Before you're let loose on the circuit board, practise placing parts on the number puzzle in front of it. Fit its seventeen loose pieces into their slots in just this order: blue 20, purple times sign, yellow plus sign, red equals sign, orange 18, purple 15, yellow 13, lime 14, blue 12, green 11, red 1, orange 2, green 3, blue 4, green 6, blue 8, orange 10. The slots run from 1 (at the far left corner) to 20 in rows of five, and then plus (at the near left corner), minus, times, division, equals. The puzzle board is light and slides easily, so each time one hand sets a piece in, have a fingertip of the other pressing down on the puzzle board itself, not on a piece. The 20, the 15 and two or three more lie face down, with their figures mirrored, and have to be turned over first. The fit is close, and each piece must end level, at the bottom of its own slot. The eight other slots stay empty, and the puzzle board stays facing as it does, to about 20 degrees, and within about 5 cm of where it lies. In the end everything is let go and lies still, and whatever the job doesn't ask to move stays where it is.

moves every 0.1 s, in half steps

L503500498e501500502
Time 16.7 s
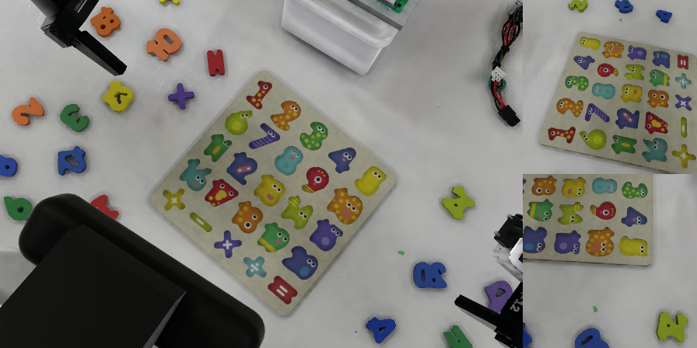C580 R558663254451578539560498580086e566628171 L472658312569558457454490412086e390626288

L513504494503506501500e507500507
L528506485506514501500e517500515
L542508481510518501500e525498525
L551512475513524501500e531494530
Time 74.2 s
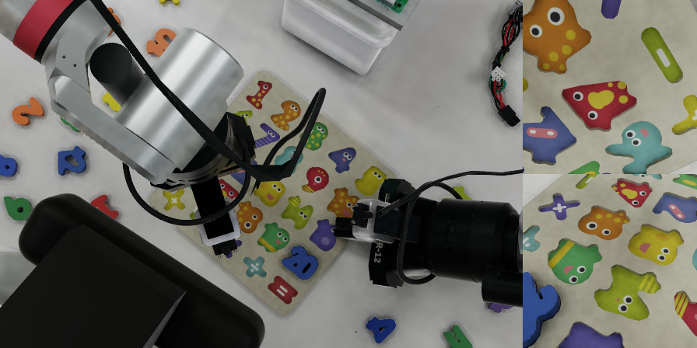C580 R525702267419556514517500599000e569627208 L485695285504600502403504476032e430609313

R503506498 L515510472505566497490e520508494
R502506499 L517508470505566497490e520508494
R502506499 L516508469505566497490e520508494
R503506498 L514508470505566497490e520508494
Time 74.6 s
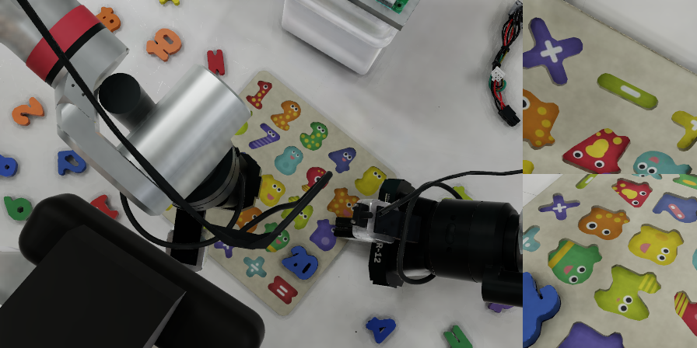C580 R525702267419556514517500599000e569627208 L487697279506600502403506525032e434611312

R503506498 L514508470505564497490e519508493
R502506499 L514506470505562497490e519508493
R502506499 L512506471505562497490e519506493
R503506498 L511506472505560497490e517506494
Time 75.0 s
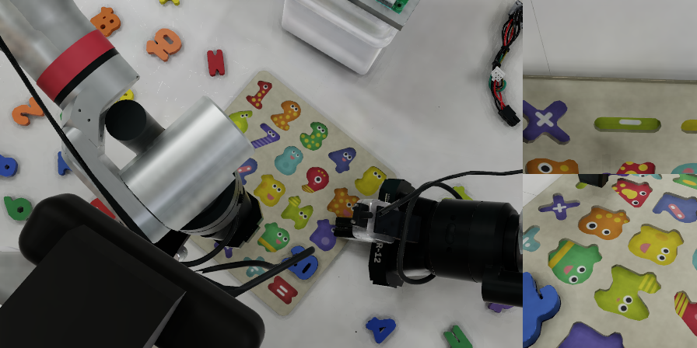C580 R525702267419556514517500599000e569627208 L489698272508600502425505566032e438612310

R503506498 L511506472507556496490e517506494
R502506499 L511504472507554496490e517506494
R502506499 L508504476505550497490e516504495
R503506498 L508504479505546497490e513504494
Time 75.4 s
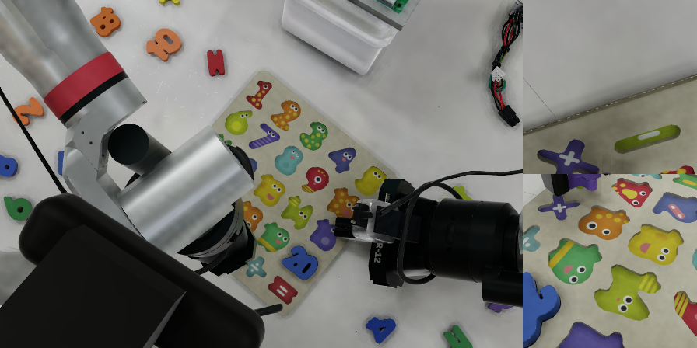C580 R525702267419556514517500599000e569627208 L490700267511599501455503589032e441613309

R503506498 L509504480505544497490e513504494
R502506499 L507502481505538497490e513502494
R502506499 L507502484504532495490e510502496
R503506498 L506500487502528496490e508502497
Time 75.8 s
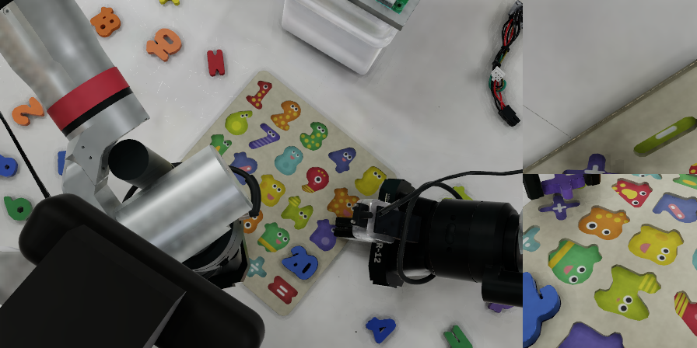C580 R525702267419556514517500599000e569627208 L490700263512599501480502598032e443614308

R503506498 L505500490503522498490e507502496
R502506499 L506500491503516498490e507502496
R502506499 L504500495502510499490e503502498
R503506498 L504500500e502500499
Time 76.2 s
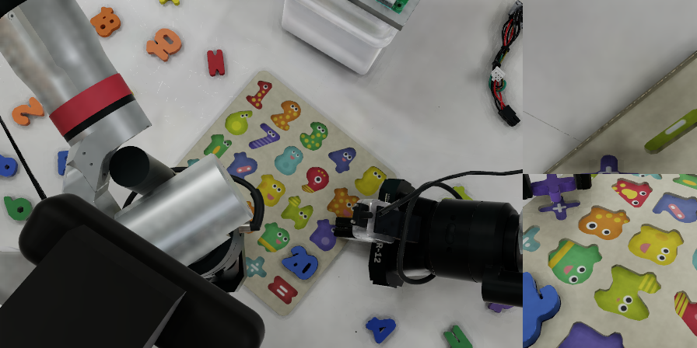C580 R525702267419556514517500599000e569627208 L490700262513599501490501600032e444614308

R503506498 L504500502
R502506499 L504500502
R502506499 L504500502
R503506498 L504500502
R503506498
R502506499
R502506499
R503506498
R503506498 L502502499
R502506499 L503504501
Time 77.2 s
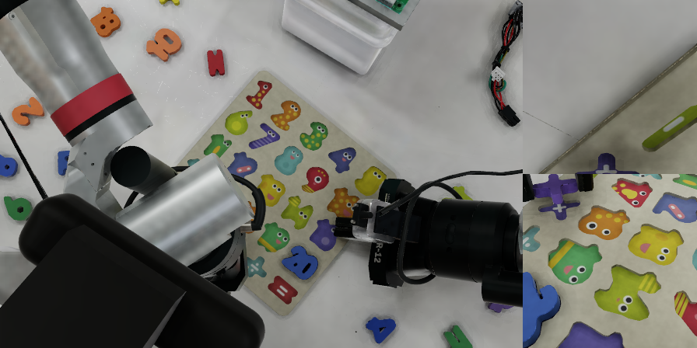C580 R525702267419556514517500599000e569627208 L491700262513599501490500600032e444614308

R502506499 L502506499
R503506498 L500506500
R503506498 L499508498
R502506499 L497508499
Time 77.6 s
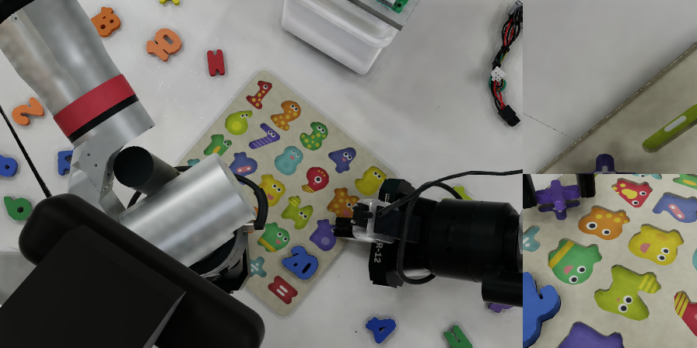C580 R525702267419556514517500599000e569627208 L492701262513599501490500600032e444615307

R502506499 L496508498
R503506498 L497508499
R503506498 L499506498
R502506499 L499506498
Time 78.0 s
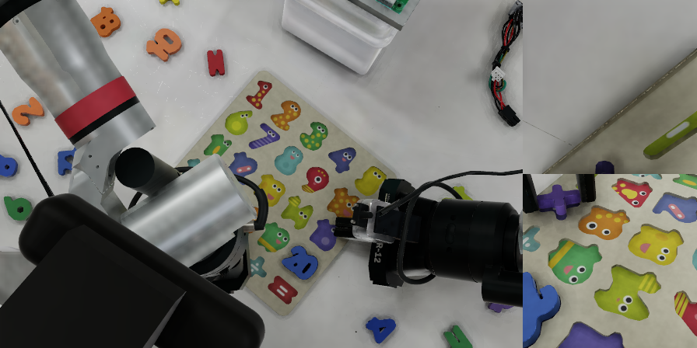C580 R525702267419556514517500599000e569627208 L492702262513599501490500600032e444615307

R502506499 L496508498
R503506498 L494506499
R503506498 L493504497
R502506499 L492502498
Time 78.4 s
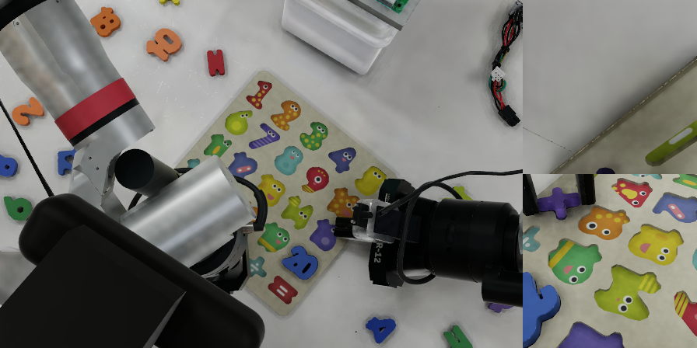C580 R525702267419556514517500599000e569627208 L491703262514599501491500600032e444616307

R502506499 L492502498
R503506498 L493502500
R503506498 L496502500499500506490
R502506499 L497502499499500510490
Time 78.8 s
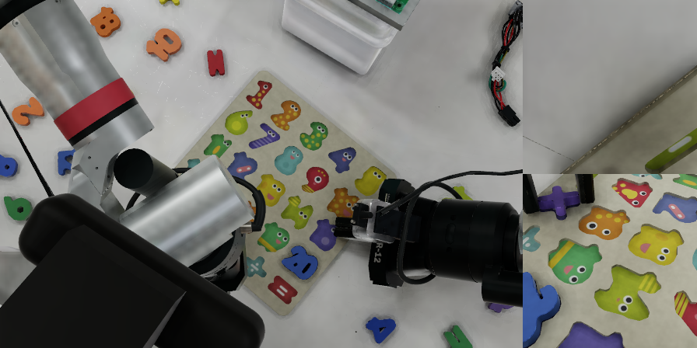C580 R525702267419556514517500599000e569627208 L491704262511599501491500600032e444616307

R502506499 L499502498499500510490
R503506498 L499500498498500508490
R503506498 L500500500498498508490
R503506498 L500500500500498507490
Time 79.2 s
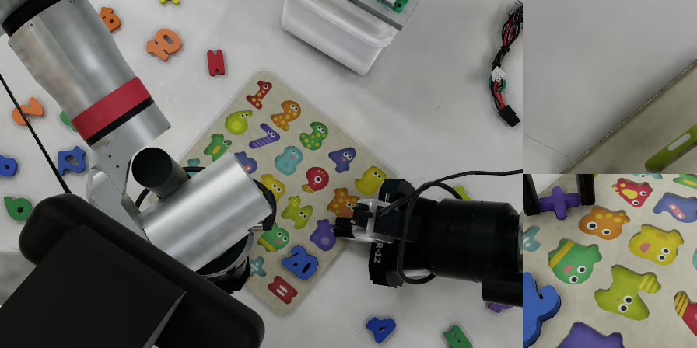C580 R525702267419556514517500599000e569627208 L491704262506600500491500600032e447615306

R503506498 L499502498500500507490
R503506498 L499502498499500510490
R503506498 L499500498499498510490
R503506498 L499500498
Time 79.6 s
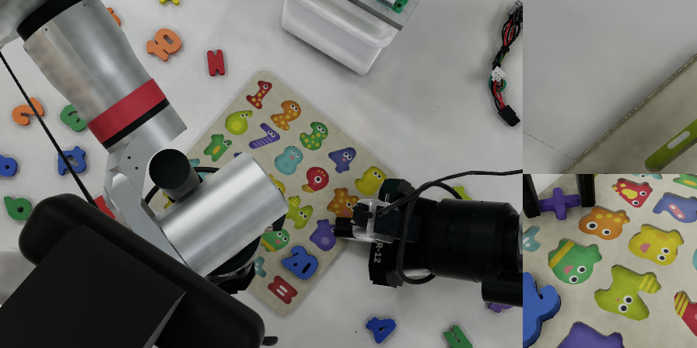C580 R525702267419556514517500599000e569627208 L491704262501600500491500600032e450615305

R503506498 L499500498
R503506498 L499502498e510492501
R503506498 Le510492501
R503506498
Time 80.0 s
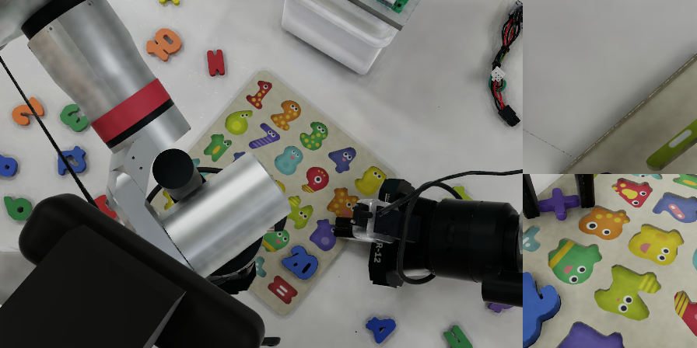C580 R525702267419556514517500599000e569627208 L491704262500600500491500600032e451614305

R503506498
R503506498
R503506498
R503506498
R503506498
R503506498
R503506498
R503506498 L500502500500500500514
R503506498 L500502500500500500507
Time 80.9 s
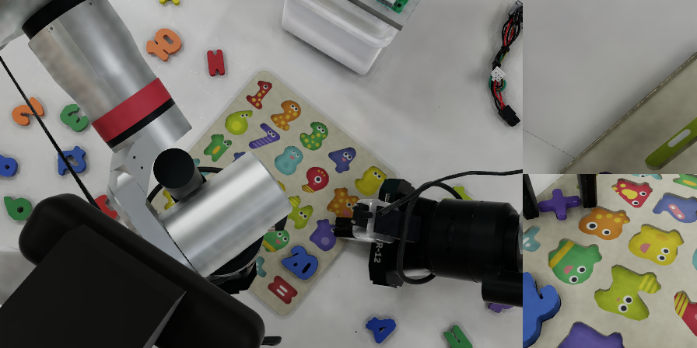C580 R525702267419556514517500599000e569627208 L491704262500600500490500600038e451614305

R503506498
R502506499
R502506499
R503506498
R503506498
R502506499
R502506499
R503506498
R503506498
R502490499 L497488499
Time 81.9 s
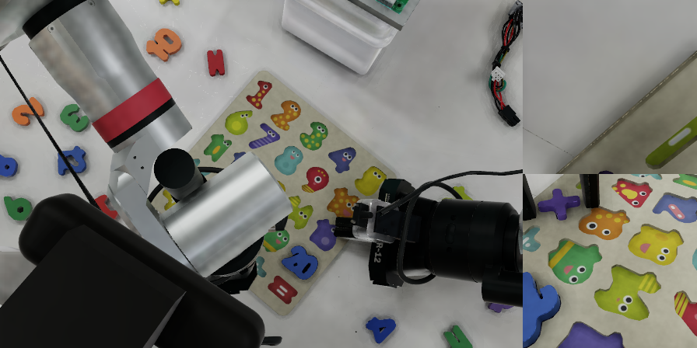C580 R525702267419557514517500599000e569627207 L491704262500600500490500600039e451613305

R500476500 L497476499
R484454512500514500500 L497454521501484502509
R470440524500528500500 L495438541501470502509
R464434525502532499500 L492432552503464501506
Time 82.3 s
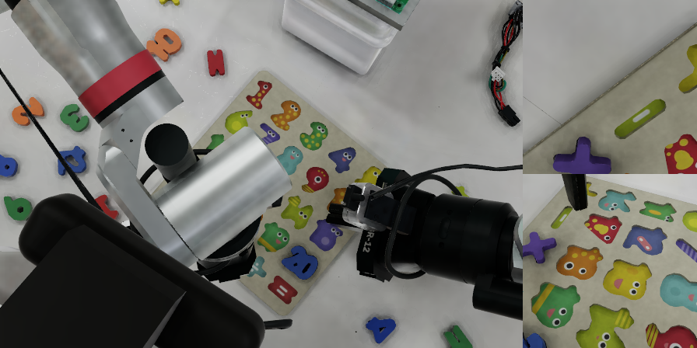C580 R522692271422557525531500595000e574623201 L489695267498600500476499597047e448608309

R465436527502534499500 L490432549503464501500e482432535
R477462512502518499500 L495458529500480500500e495448522
R491490496 L501484513
R501502497
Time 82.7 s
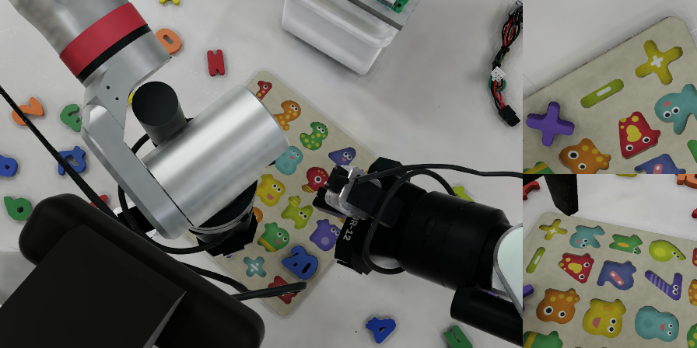C580 R518686273426558535542499591000e577619196 L489688272498600501464499593048e446601313

hold
hold
L503502508500492500500e497500502
L510506539500468500500e484502505
L517510579503438501500e468504509
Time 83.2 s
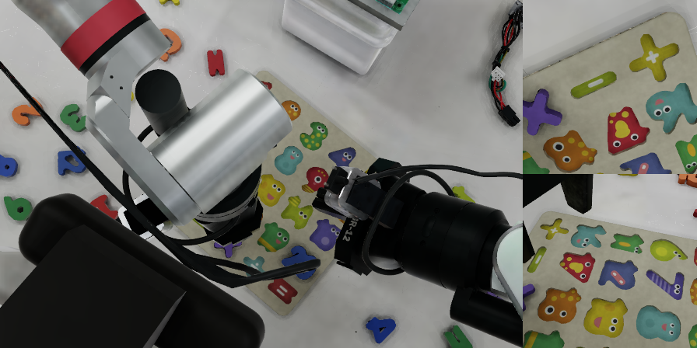C580 R518686273426558534542500591000e577619196 L490688277498600501449498586048e444601314

L517512617503412501500e454506510
L506514645500392500500e443506510
L484514670500378500500e434504511
L457510680501374502500e432502508
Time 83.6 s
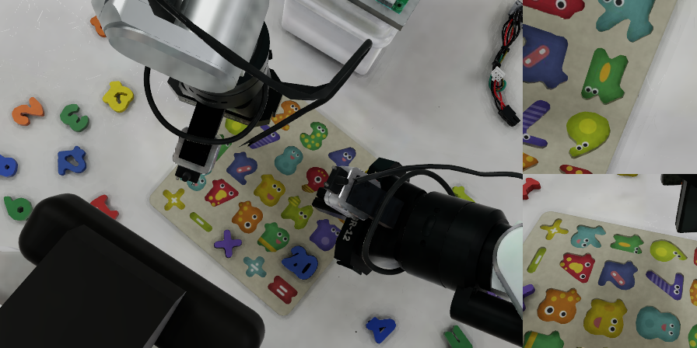C580 R518686273426558534542499591000e577619197 L490691308497600499403498523048e433602316

L435504678502376499500e432500505
L422500662503384498500e436498503
L415496639502400499500e446496501
L427494602501426497500e460496499
